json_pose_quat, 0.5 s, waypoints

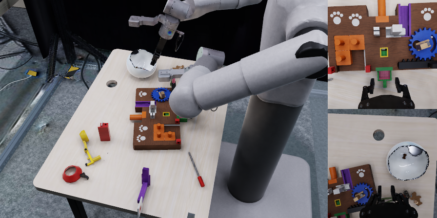R 466 -191 140, 35 4 -94, 5 -100 -2, 23. L 295 -25 58, 27 7 -96, 25 -97 0, 53. Camera 167 853 984, 17 -67 -72, -97 -24 0
{"right": {"position": [0.466, -0.191, 0.140], "rotation": [0.016, -0.984, -0.025, -0.177], "gripper": 0.023}, "left": {"position": [0.295, -0.025, 0.058], "rotation": [0.019, -0.982, -0.126, -0.139], "gripper": 0.053}}

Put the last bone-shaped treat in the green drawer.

{"right": {"position": [0.480, -0.263, 0.132], "rotation": [-0.004, -0.982, 0.026, -0.188], "gripper": 0.024}, "left": {"rotation": [0.018, -0.982, -0.126, -0.139]}}
